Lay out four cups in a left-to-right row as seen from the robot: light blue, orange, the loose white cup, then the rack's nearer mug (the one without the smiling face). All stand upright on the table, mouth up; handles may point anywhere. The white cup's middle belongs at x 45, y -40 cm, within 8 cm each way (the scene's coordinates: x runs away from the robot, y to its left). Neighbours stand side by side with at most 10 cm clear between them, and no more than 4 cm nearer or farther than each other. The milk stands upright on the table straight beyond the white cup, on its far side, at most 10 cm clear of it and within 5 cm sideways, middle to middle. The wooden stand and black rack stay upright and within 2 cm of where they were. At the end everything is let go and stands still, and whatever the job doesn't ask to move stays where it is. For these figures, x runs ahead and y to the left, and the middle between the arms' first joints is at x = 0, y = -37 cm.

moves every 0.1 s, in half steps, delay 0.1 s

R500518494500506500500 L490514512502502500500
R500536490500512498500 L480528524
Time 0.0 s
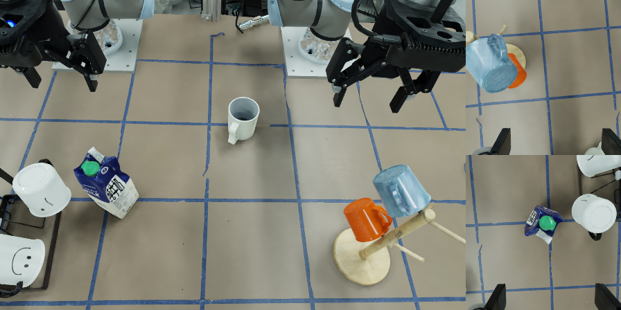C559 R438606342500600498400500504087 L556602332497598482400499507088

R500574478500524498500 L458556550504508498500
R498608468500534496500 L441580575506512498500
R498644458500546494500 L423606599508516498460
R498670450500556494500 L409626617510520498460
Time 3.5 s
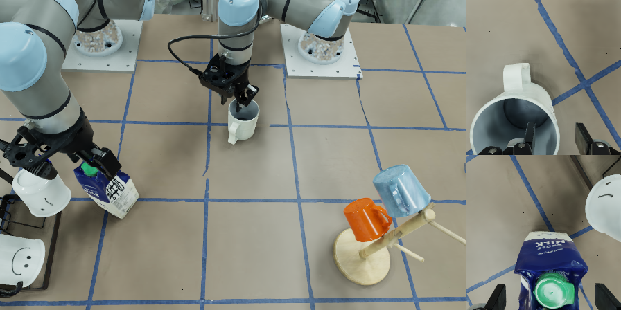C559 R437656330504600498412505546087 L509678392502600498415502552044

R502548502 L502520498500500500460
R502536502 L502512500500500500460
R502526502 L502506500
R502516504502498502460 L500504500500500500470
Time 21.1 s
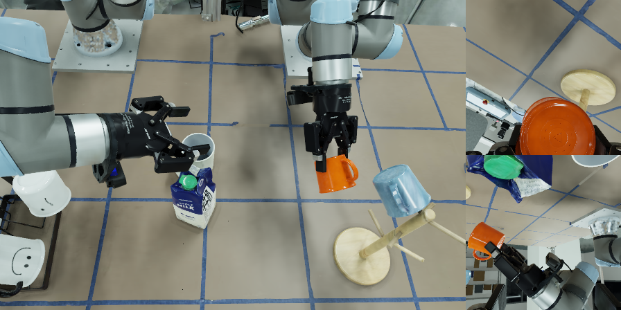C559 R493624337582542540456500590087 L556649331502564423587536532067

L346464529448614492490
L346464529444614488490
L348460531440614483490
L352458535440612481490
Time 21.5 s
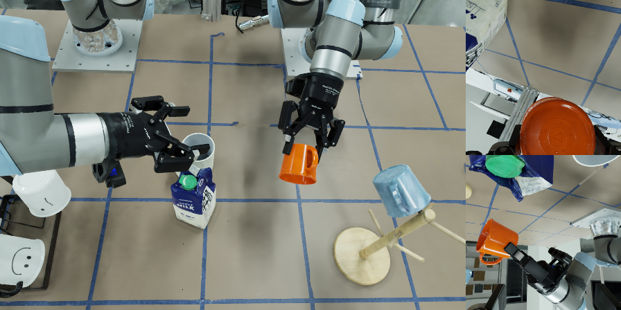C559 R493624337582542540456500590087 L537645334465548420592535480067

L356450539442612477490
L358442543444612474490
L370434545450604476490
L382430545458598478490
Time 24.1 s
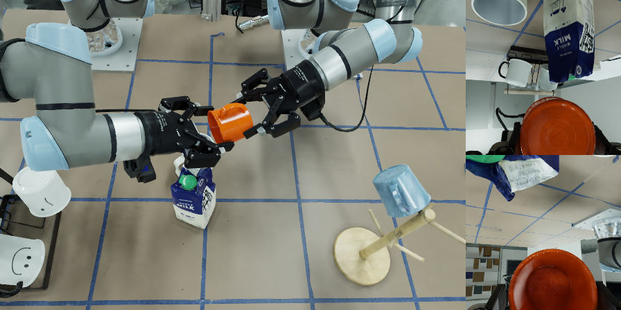C559 R504630343582542540456500590087 L507630344415534459543500410067

R506500504500500502460
R504498502500500500460
hold
R500498500500500500460
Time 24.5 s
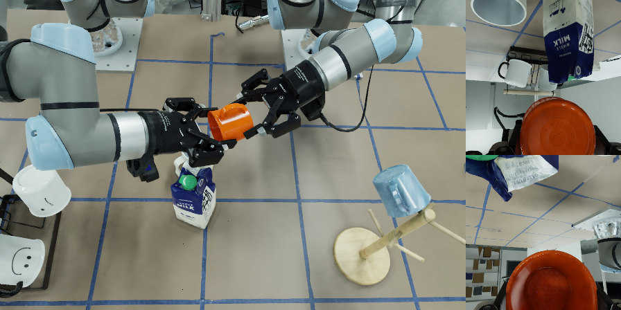C559 R505631344581542540456499590077 L507630344415534459544500410067

R500498500500500500460
R502498500500500500460
hold
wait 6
L498498502500500500521
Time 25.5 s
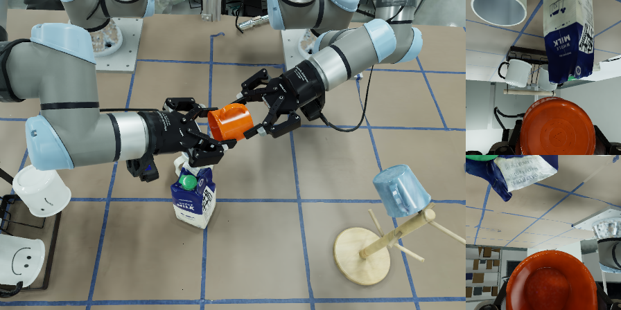C559 R505631344581542540456499590077 L507630344415534459544500410067

L498498502500500500521
L498498502500500500521
L498498502500500500521
L516492508500500500517
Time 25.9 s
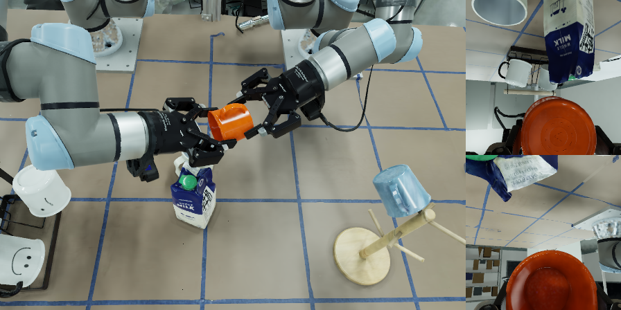C559 R505631344581542540456499590077 L507630344415534459544500410086

L534488516
L562476527498498500500
L586468537
L594472525488490496500
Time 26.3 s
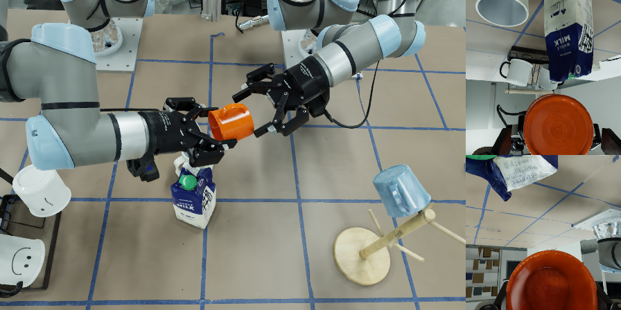C559 R505631344581542540456499590077 L511628347415534459544500410087

L594478513478484494500
R502506502496496506490 L592486495466476492500
R504514506494490512490 L592492483456472490500
R508530512488478524490 L592494475452468490500
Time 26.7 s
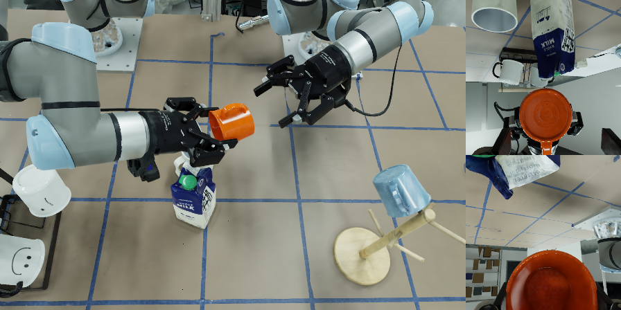C559 R505631344581543540455500589077 L522625348420531450550490414087

R512544516482468536490 L592496471448468488500
R518564522474456552490 L592498471448468488500
R524578524465446564490 L592498471446468488500
R526590526455442572490 L594498469444468488500
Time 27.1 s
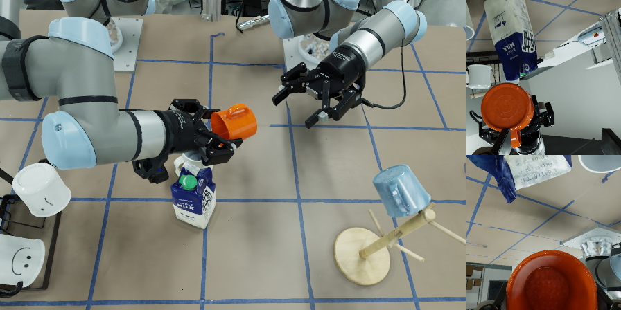C559 R507636346566559547443498582077 L533625344429522434560469426087

R528596526447440578490 L594498469442470489500
R530600526439444581490 L598498469440470489500
R532600524431446579490 L602498467436472487500
R534600522423452575490 L612498465432472485500
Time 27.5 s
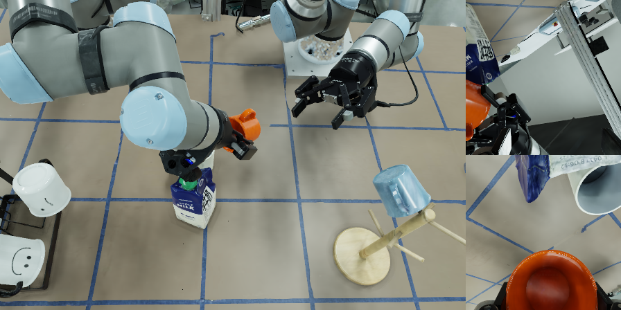C559 R511648350530585542425493566077 L545624340439507421566450444087

R534598522417458571490 L620500463426474483500
R534598524411464565490 L632508455420478483500
R534592522405470559490 L642516449414480485500
R534584522406476549490 L645532441410490489500
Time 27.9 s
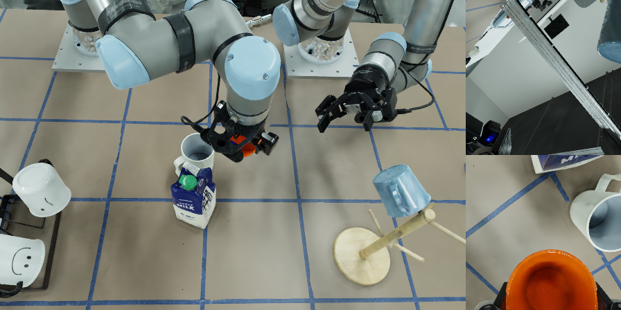C559 R515660353497599512416491554077 L559623335447485416567432470087

R532578522410482541490 L649546435408498495500
R526576520422488529490 L639560431414510501500
R520576518436492521490 L631570431420520503500
R512584514456494512490 L607566441436526505500
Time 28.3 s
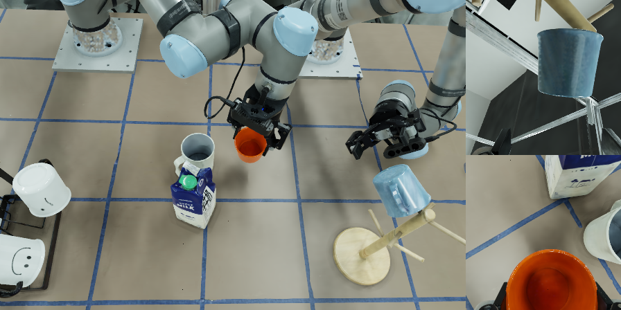C559 R519670355482595475413497550077 L577628326447456427566425498087

R506594510472496508490 L586560451450528504500
R500584506484498504490 L558544467468520502500
R498574504492500504490 L536530480480514502500
R496562504 L520518490490508500500
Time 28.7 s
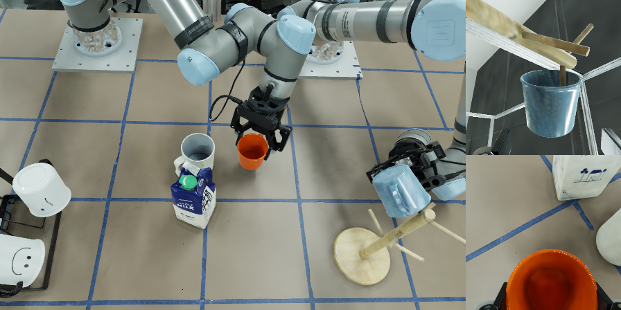C559 R521679355480591464413500549077 L586634320441443443567426505087

R496554502 L512510494494504500500
R496540502 L506506498
R496528502 L504504498
R496518502 L504502498
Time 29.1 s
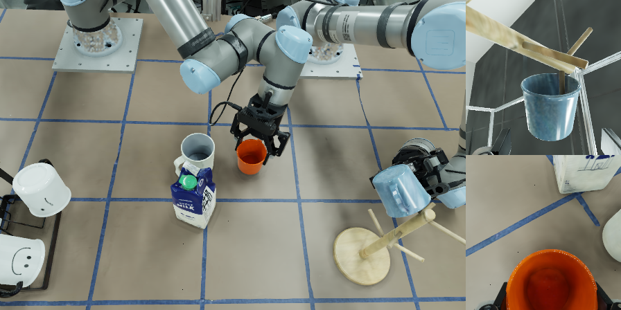C559 R521684356479591463413500549077 L587635320440442445567426506087

R496512502
R496508502
R496504502
hold
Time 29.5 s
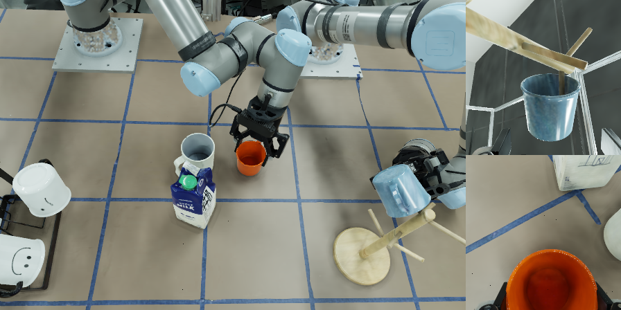C559 R520686356479591463413500549077 L587635320440441445567426506087

hold
hold
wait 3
R500498500500500498514 L488490492502496498500
R500498500500500498510 L478480482502494498500
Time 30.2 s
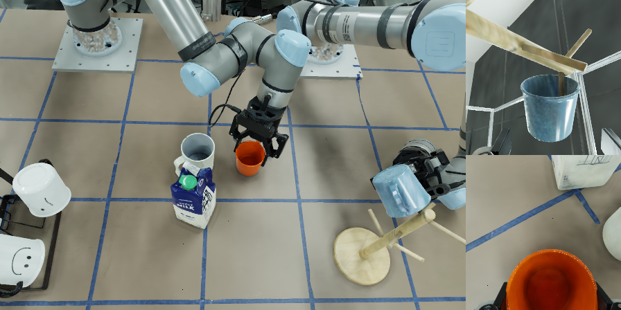C559 R520686356479591464413499549077 L588635319440441445567426506087

R500498500500500498510 L460466466502494498500
R502498498500500500510 L446452454500494496500
R504484504500500500510 L446450454
R508470510 L450452456
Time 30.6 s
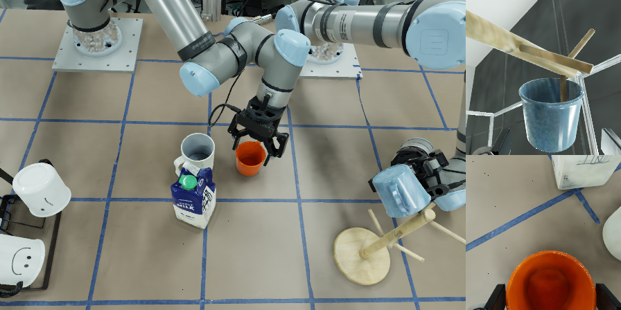C559 R520686356479591464413500549087 L583632315441442443566425507087

R512442520 L458460464
R518420528 L464466470
R500412528508496504500 L468470474
R480410526516490510500 L472472476
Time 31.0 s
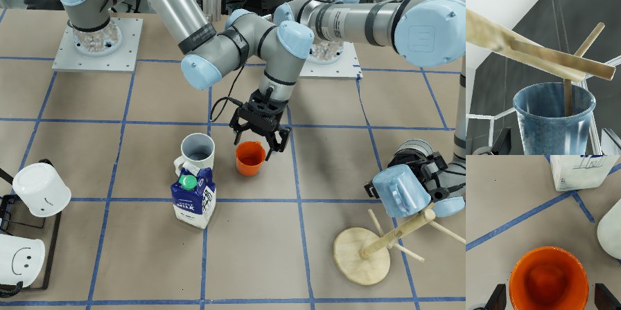C559 R521679359479591464413499549087 L579627311441443443566425508087

R438412519534482516500 L478478484
R402414511550476522500 L484484490
R362406497564468525500 L490490494500500500460
R336398485574460527500 L494494498500500500460
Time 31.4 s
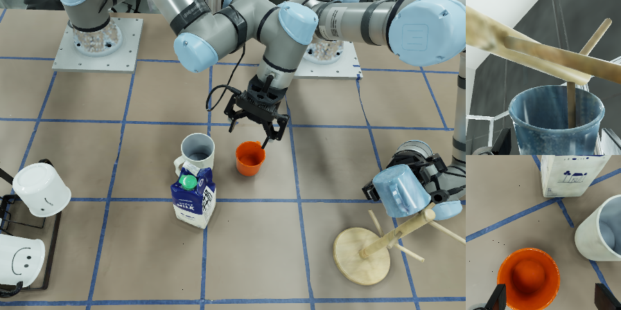C559 R513669361474594476410485541087 L577625309441443443566425508087

R324388466578452527500 L496494500500500500460
R320380450578446527500 L496496500
R321374434578442523500 L496496500500500500460
R323372424578440519500 L496496502500502500460
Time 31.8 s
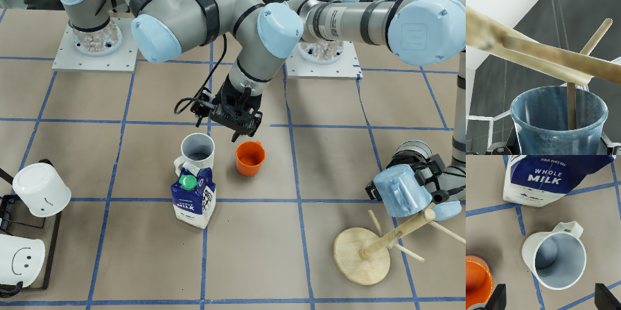C559 R492656356465594501407465514087 L577625309442443442566425508070

R321378414580440515500 L488488510500502500460
R317388410584440513500 L480480518500502500460
R311414404592446517500 L472470528
R305438402600450521500 L464464536
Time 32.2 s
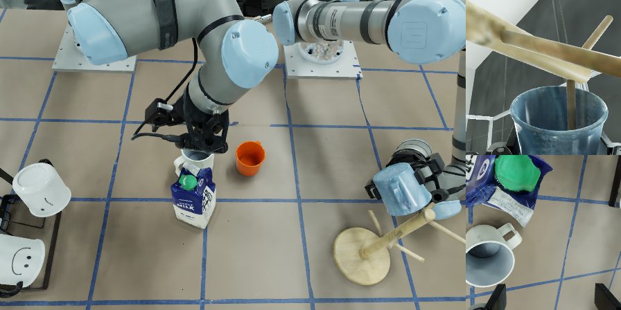C559 R470642345455587522411460478087 L576624310442443443566425507070

R307480404602458529500 L452452550
R311516406604464535500 L443442563
R327554415598470543500 L445442560
R341582421590472547500 L447444558
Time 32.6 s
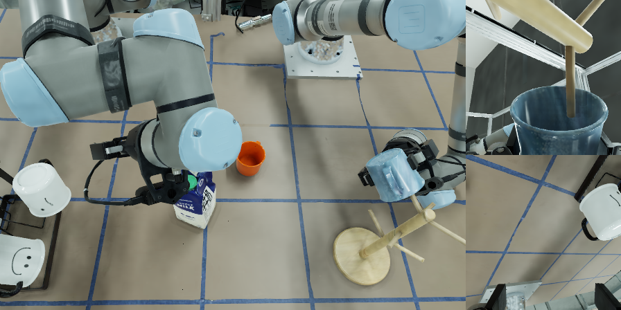C559 R447640334439565545423465447087 L570618316441443443566425507070

R355606427584472551500 L460460542
R367620431578470551500 L474472528
R377626435572470547500 L484484516
R385626439568470543500 L490490510
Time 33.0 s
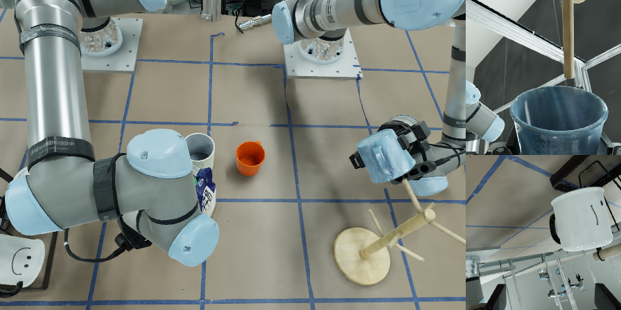C559 R430652326423532555437472428087 L566614320441443443566425507070

R406608449556474534500 L494494506
R424590459546478526500 L494496504
R450562470530484518500 L496498502
R470540482518490510500 L496498502
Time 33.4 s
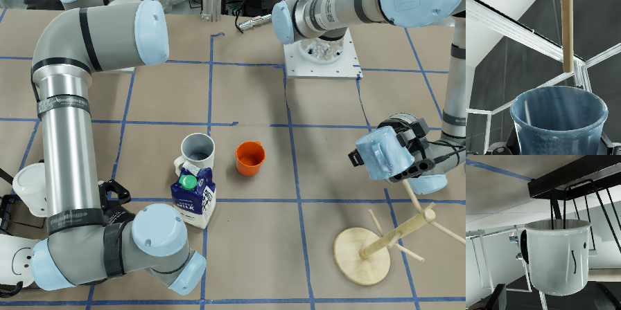C559 R419664320414509551448482416087 L566613321441443443566425507070

R484522490510494506500 L496498502
R492512494504496502500 L496498502
R496506496 L496498502
R498504498 L496498502
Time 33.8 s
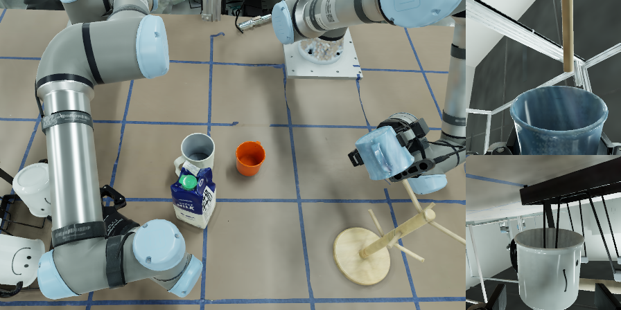C559 R417667319413505549451484414087 L566613321441443443566425507070

R498504498 L498498502
hold
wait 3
R484498510502500502500 L498508508492504496490
R468496520 L496518514484508492490
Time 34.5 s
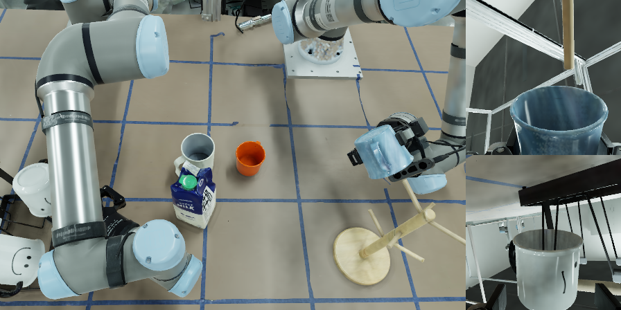C559 R417667319413505549451484414087 L565613321441443443566425508070

R448496530 L492536528468514482490
R436494537 L490556540456520472490
R438496535 L484580554438522461490
R446498532 L479598566424522451490
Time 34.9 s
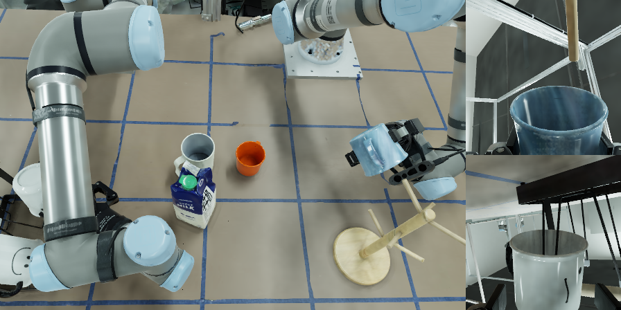C559 R411667322413504549451485414087 L564617325433440456560422515070

R454498526 L475614570412520447490
R462498522 L473626572404518443490
R464498520 L471632572398514445490
R466500520 L471634570394514447490
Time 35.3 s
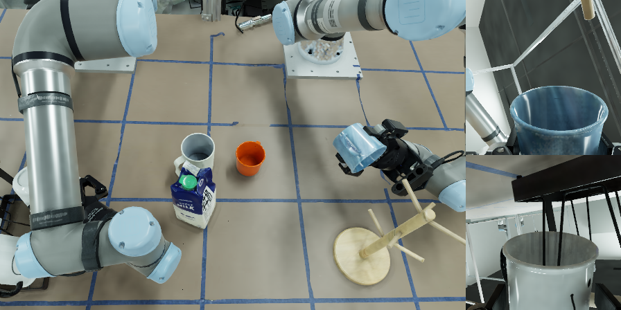C559 R405667325413504549451485414087 L560630334417446484544420541070

R468500520 L469634570392514449490
R468500518 L467634570390514449490
R476500514 L467632568390516449490
R484498510 L467632568390516449490
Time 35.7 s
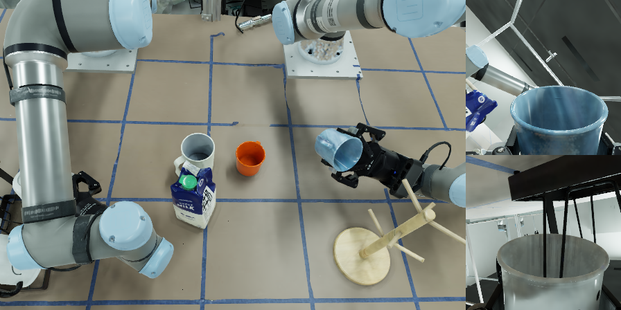C559 R401667327413504549451485414087 L556646343407464510532438572070

R490498506 L467632568390518449490
R496498502 L467632566392520449490
R498498502500500500460 L471624562398520453490
R500498500500500500460 L472614556406518455490
